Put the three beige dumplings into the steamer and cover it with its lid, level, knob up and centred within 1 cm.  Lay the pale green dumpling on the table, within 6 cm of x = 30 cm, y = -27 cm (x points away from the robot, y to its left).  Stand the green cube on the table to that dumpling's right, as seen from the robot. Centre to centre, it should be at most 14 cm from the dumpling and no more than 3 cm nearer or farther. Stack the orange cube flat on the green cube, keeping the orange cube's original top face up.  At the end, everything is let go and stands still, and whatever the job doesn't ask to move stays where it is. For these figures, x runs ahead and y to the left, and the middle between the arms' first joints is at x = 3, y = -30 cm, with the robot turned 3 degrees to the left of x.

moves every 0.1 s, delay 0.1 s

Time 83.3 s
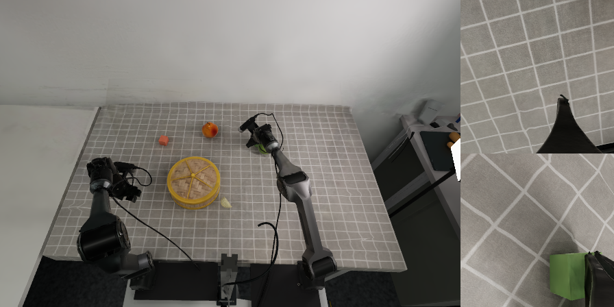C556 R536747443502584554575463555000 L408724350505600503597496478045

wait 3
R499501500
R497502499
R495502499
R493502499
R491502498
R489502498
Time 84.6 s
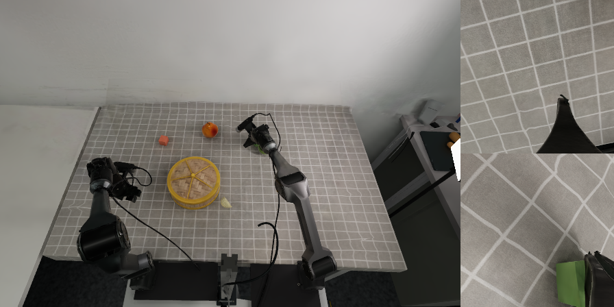C556 R533747444502583555575462554000 L408724350505600503597496478045

R498502496
R498502496
R498502496
R498502496
R499502497
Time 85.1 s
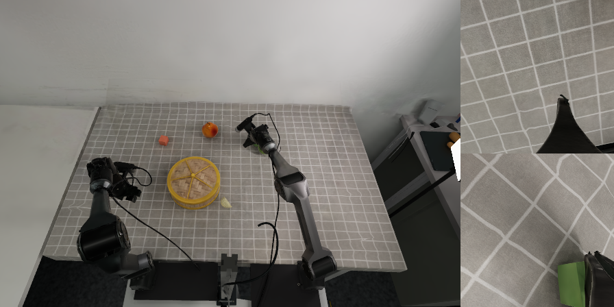C556 R533747444502583555575462554000 L408724350505600503597496478045

R500501498
hold
hold
hold
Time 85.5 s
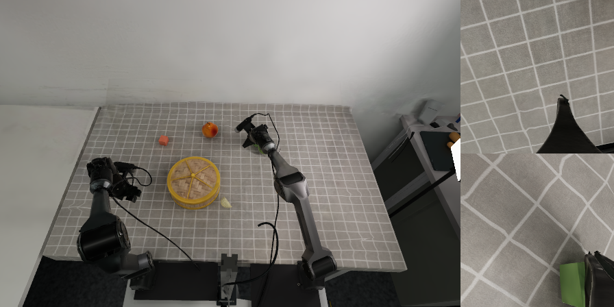C556 R532747443502584555575462555000 L408724350505600503597496478045

hold
R500498500
R500496501
R500492501
R500488501
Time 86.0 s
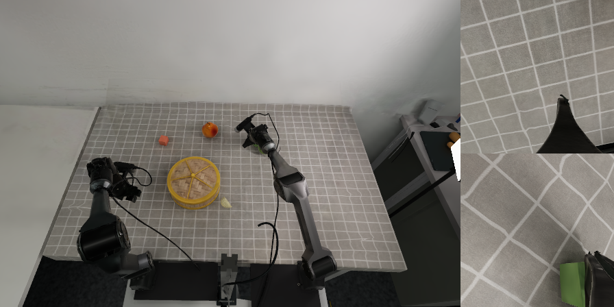C556 R532747443503584554575463555000 L408724350505600503597496478045

R500485501
R500481503
R502480501501497501540
R503479500499496502540
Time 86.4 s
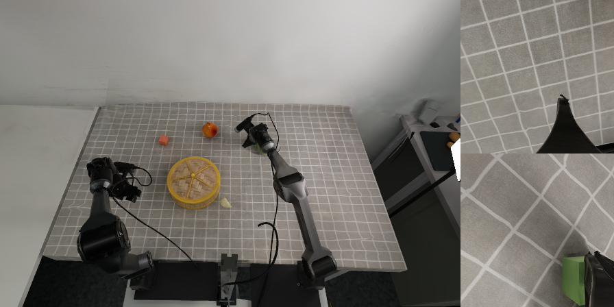C556 R532747441503586550575465556006 L408724350505600503597496478045

R505479499499496503540
R506480501500497502523
R509479505502498502509
R510477505502498503500
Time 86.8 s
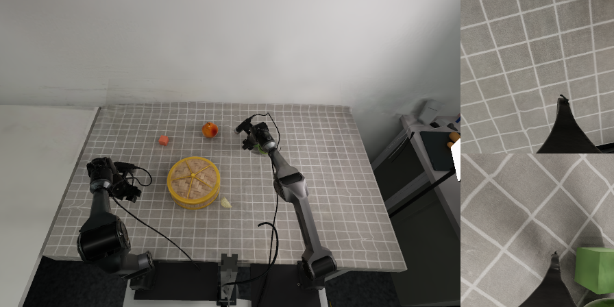C556 R531748437500590543573471561054 L408724350505600503597496478045

R511477505502497504500
R510476506503497503500
R508475508505498502500
R507475509506499501500
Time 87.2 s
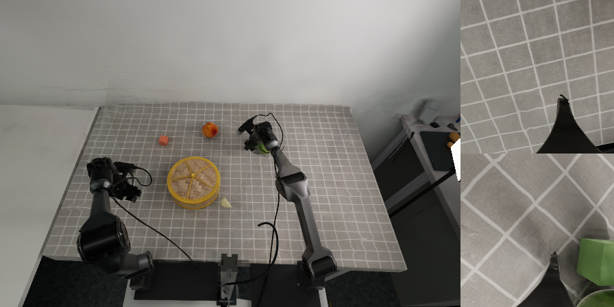C556 R533748436497592538572476565055 L408724350505600503597496478045

R506475510507500502500
R506474511507500502500
R506475511507500501500
R505478511507500501500
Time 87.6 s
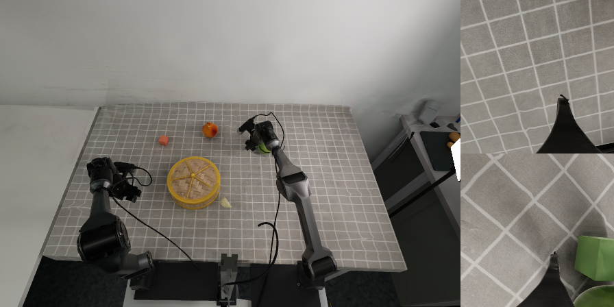C556 R534747435497592538572476565055 L408724350505600503597496478045

R502484508505500501500
R500490506504500501500
R499496504
R500499502
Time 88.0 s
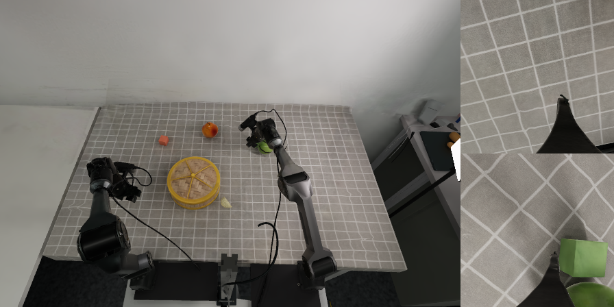C556 R534742438495590542572474564055 L408724350505600503597496478045

hold
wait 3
R501508503
R502513506
R502514506
